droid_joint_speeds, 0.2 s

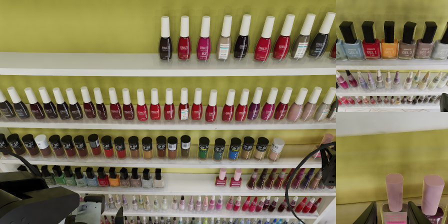R joints -28 113 41 65 -26 -2, 456 -408 68, 99 -3 -11, -3 -100 -2, 30. L joints -22 129 17 89 -20 -9, 357 170 -70, 93 0 -38, 0 -100 0, 97. Camera 66 -16 503, 77 3 -63, 2 -100 -1

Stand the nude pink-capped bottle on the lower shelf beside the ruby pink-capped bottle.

[0.10, -0.01, 0.17, -0.34, 0.13, -0.07, 0.68, 0.00, 0.00, 0.00, 0.00, 0.00, 0.00, 0.00]
